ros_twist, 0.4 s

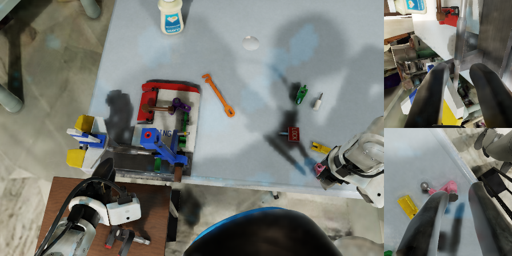R 142 -274 47, -4 -5 -100, -46 89 -2, 29. L 289 142 94, 76 -43 -48, -43 22 -88, 19. Camera 111 33 661, 33 -11 -94, -32 -95 0

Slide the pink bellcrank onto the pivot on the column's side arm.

right_twist: {linear: {x: -0.001, y: -0.003, z: -0.028}, angular: {x: -0.01, y: 0.02, z: 0.00}}
right_gripper: {position: 0.029}
left_twist: {linear: {x: 0.000, y: 0.000, z: 0.000}, angular: {x: 0.00, y: 0.00, z: 0.00}}
left_gripper: {position: 0.020}
